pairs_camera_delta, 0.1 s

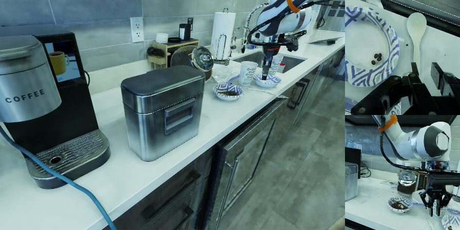R 455 -191 894, 10 80 59, -46 56 -69, 26. Camera 401, 2 -84 -54

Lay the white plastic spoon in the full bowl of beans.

position x=-1 y=-2 z=+1 rotation rx=-0.1 ry=-0.1 rz=+0.2 grip=-1
